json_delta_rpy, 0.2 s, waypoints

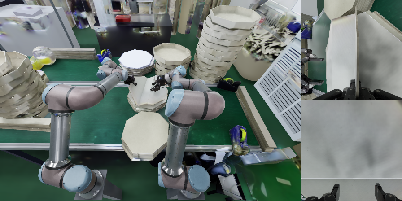R 692 -75 167, 16 69 -71, -98 22 0, 66. L 727 73 164, -16 -73 -66, 13 65 -75, 4. Camera -116 -54 970, 63 -1 -77, 0 -100 1

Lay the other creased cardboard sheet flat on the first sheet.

{"right": {"position": {"x": 0.7, "y": 0.1, "z": -8.0}, "rotation": {"roll": 0.0, "pitch": 0.2, "yaw": -0.1}, "grip": 0.76}, "left": {"position": {"x": 0.1, "y": -1.0, "z": -6.8}, "rotation": {"roll": 0.0, "pitch": 0.2, "yaw": 0.0}, "grip": 0.00}}
